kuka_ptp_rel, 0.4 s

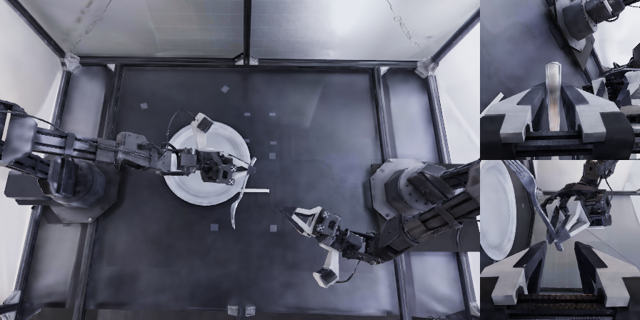R joints 40 5 54 -111 77 60, -76 -96 181, 41 91 -1, -1 1 100, 29. L joints 2 -1 42 2 -19 -62, 27 -13 168, 4 -92 -39, -47 -36 80, 13. Camera -161 0 875, 28 2 -96, 2 -100 -1

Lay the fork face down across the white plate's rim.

R: PTP_REL {A1 0.00, A2 -0.09, A3 0.03, A4 0.02, A5 -0.01, A6 -0.05}
R: GRIP(29.9)
L: PTP_REL {A1 1.10, A2 -1.12, A3 -3.83, A4 5.78, A5 15.24, A6 7.10}
L: GRIP(0.0)
